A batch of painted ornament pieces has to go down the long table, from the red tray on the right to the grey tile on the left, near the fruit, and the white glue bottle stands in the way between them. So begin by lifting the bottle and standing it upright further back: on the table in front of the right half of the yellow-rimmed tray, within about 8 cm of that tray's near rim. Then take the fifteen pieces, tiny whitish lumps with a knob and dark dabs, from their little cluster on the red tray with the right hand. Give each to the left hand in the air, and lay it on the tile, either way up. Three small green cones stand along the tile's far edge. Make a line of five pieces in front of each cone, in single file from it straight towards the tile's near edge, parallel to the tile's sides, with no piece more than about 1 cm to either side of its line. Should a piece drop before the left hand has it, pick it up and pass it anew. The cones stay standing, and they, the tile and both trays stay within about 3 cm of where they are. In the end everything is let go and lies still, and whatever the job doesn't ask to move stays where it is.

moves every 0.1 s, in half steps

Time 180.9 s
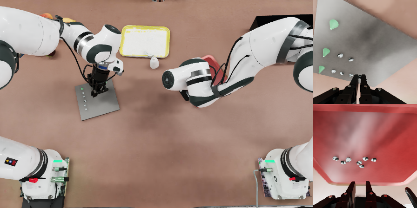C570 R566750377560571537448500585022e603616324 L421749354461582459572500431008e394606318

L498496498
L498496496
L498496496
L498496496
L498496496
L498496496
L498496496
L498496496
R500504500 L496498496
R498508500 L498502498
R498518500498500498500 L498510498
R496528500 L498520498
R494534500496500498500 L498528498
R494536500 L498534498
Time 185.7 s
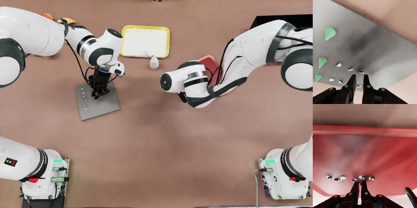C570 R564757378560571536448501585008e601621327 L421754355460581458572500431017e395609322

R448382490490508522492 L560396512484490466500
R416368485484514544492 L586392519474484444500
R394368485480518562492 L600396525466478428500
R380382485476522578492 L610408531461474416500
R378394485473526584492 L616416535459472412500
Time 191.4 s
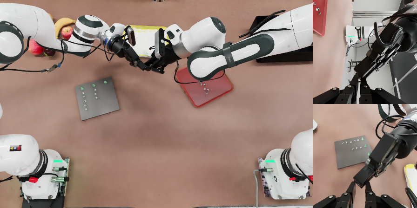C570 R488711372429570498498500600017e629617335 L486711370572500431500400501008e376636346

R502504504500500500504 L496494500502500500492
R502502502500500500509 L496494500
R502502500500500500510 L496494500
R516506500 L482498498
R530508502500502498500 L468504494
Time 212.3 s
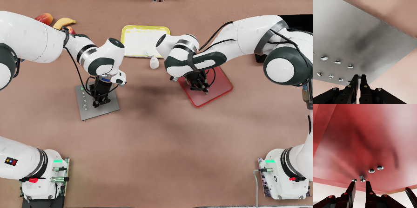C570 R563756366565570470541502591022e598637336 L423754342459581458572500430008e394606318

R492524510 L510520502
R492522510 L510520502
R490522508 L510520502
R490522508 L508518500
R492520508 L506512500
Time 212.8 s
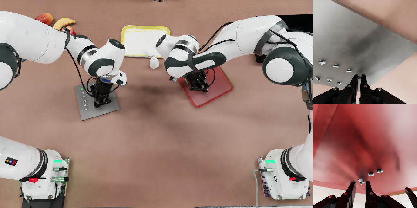C570 R562758366565570470540501592022e598637337 L424756342460582459572500430008e395606318

R494514506 L504506502
R496508504
R496502502 L500498504
L500496502
hold
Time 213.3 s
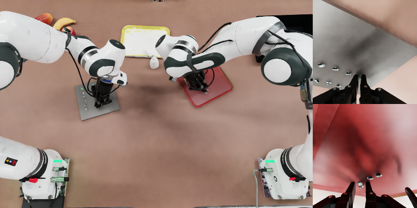C570 R562759367564570470541501591022e597639337 L424757343460582459572500430008e395607319

hold
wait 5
R500502498500500500478 L498498498500500500514
R500502498500500500478 L498498498500500500508
R500502498500500500479 L498498498500500500508
R500502496500500500492
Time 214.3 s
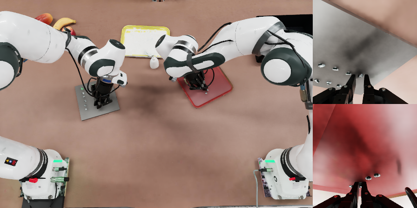C570 R562759367565571471540501591008e597639337 L424757343460582459572500430018e395607319

R500498496500500500492 L498490498
R500494496500500500492 L498484498
R496470496 L504460502498498498500
R492446496500500502492 L510438504498498496500
R470412498502498514492 L534412514490494482500
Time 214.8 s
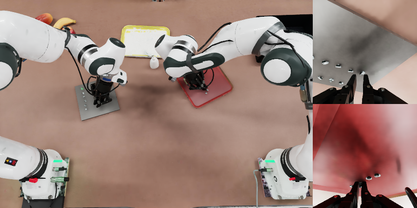C570 R561758367565571471540501592008e597639337 L424755343460582459572501430016e395606318

R450380500504496526492 L556394520482490466500
R418364500508490548492 L580390532472482444500
R398362497510486568492 L592396545464478430500
R392372491511482584492 L602408553458474418500
R398384485513480590492 L610416557457472412500
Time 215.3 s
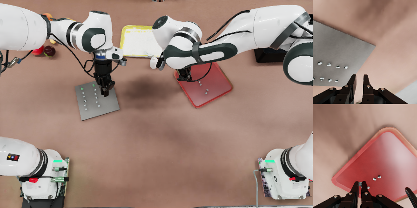C570 R536740372534592482531506595008e605623331 L439735350496581442574463443016e388603316

R404396483515478592492 L620424557455472408513
R408406483517478592492 L630430559453472406513
R408412483519478590492 L636434561451472404513
R404418487519478590492 L638436567451472404500
R402422491519480588492 L636434569453472404500
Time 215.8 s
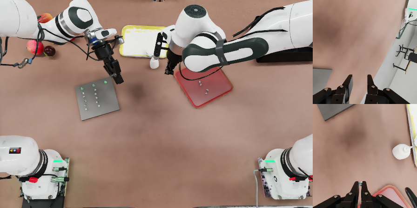C570 R508723373471596495512509599008e619609324 L460722359546551427548417472029e380612329

R400428495519480586492 L634430573455470404500
R410440497518482576492 L618434569461472414500
R412452497514484566492 L602438565464476422500
R434470496506490548492 L578452552476482442500
R452480496500492534492 L560460544484486458500
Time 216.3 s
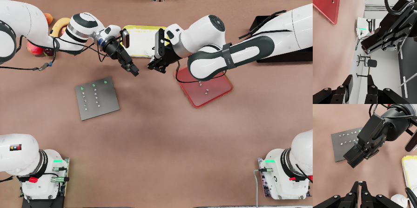C570 R490714373434575500500500600008e627614331 L479714366568509428511401497029e375630343

R476486496500496518492 L546468536492488472500
R488484500500496510492 L538470528496492480500
R498482502 L534472524498492484500
R504482500 L532476522498492486500
R506486498 L528482520498492488500
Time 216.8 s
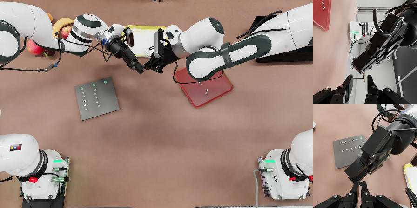C570 R487713373429571499499500600008e628618335 L483712367570504429505400499029e376634345

R508488496 L526486520498494490500
R510492498 L522488522498492490500
R510496496 L520488522498492490500
R510502494 L516490522496492490500
R510504492 L516490522496492490500
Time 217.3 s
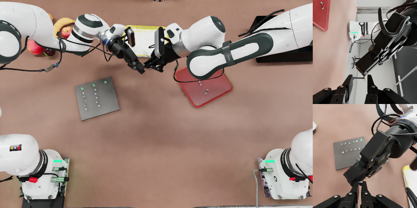C570 R487711373428570498498500600008e629618335 L485711367570504428504400499029e376634345

R508504492 L516490524496492490500
R506502496 L512492520498494492500
R504500498 L508494514500496494500
L504496508
L500496502
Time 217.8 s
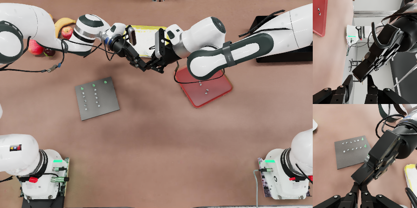C570 R488712372429570498497501600008e629618335 L487710370572500430501400500029e376636347

L498496500
L496498498
hold
L498500496
L498500496
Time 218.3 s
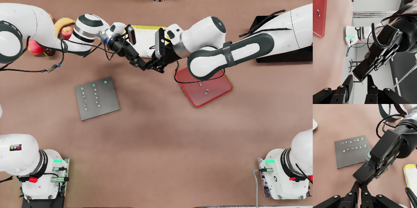C570 R488711372429570498497500600008e629617335 L486710371572500431500400500029e376637347

L498500494
L498502496
L498502496
L498502496
L498502496
L498502496
L498500496
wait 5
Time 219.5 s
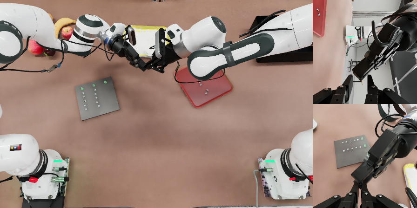C570 R488712373429571498498500600008e629617334 L486710370572500431500400500029e376637347

L500500500500500500470
L500500500500500500470
L500500500500500500471
L500500500500500500485
L500498498500500500490
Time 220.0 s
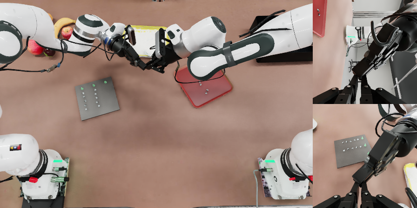C570 R488712372429571498498500600008e629617334 L486710370572500431500400500010e376636347

L500498498500500500490
L496498498500500500490
L494498500
R498498502500502500514 L494498500
L494498500
L494500500
R498500502502500500490 L496500500500500500492
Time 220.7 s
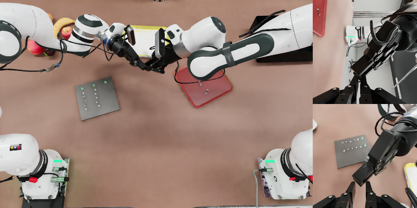C570 R488712372429571498498501600022e629617334 L486710370572500431500400500008e375636346

R498498504 L498500500500500500492
R498500502 L498500500500500500492
R500500502502500500513
R502500502502500500514
R516502502502500498513 L486504500
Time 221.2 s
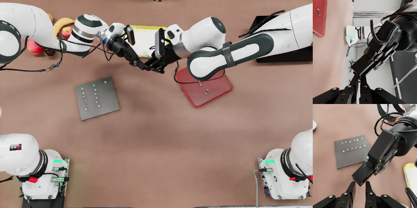C570 R488712373429571499498500600022e629617334 L485710370572500431500400500008e375635346

R532506500 L474506500
R570518494504496486500 L446518500506504512492
R604530487508492476500 L422528498510508522492
R642544477516482454500 L400538495522518542492
R664550469522476436500 L390544493528524558492
